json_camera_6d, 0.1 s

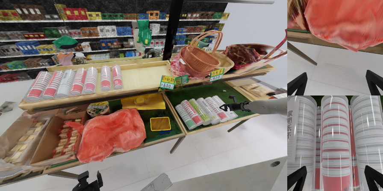R 801 114 846, -7 15 99, 99 -8 8, 89. L -328 505 528, -42 1 91, 88 -21 41, 89. Base. Head -28 42. Camera 858, 0 -74 -67
{"right": {"position": [0.801, 0.114, 0.846], "rotation": [-0.096, -0.985, 0.142, 0.993, -0.084, 0.084], "gripper": 0.089}, "left": {"position": [-0.328, 0.505, 0.528], "rotation": [-0.199, -0.977, -0.078, 0.885, -0.213, 0.415], "gripper": 0.089}, "base": [0.000, 0.000, 0.000], "head": [-0.489, 0.737]}

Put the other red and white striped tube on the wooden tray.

{"right": {"position": [0.802, 0.119, 0.847], "rotation": [-0.093, -0.982, 0.166, 0.993, -0.080, 0.082], "gripper": 0.090}, "left": {"position": [-0.328, 0.505, 0.528], "rotation": [-0.199, -0.977, -0.077, 0.885, -0.213, 0.415], "gripper": 0.089}, "base": [0.000, 0.000, 0.000], "head": [-0.488, 0.737]}
